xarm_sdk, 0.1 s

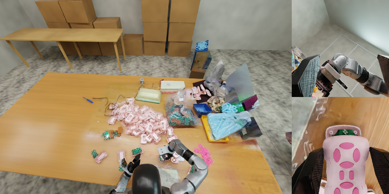R 265 -122 57, -8 42 -90, 97 24 2, 51. L 224 52 178, 52 -61 59, -75 0 66, 65. Camera -63 -5 1036, 69 -2 -72, -6 -100 -3
right.set_servo_cartesian([264.6, -121.7, 57.4, 178.5, -25.6, 104.4])
right.set_gripper_position(525)
left.set_servo_cartesian([224.2, 51.7, 178.0, 48.1, -27.4, 62.9])
left.set_gripper_position(669)

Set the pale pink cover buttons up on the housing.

right.set_servo_cartesian([263.8, -125.5, 54.4, 178.9, -25.0, 103.7])
right.set_gripper_position(107)
left.set_servo_cartesian([224.2, 51.8, 177.9, 48.1, -27.4, 62.9])
left.set_gripper_position(684)
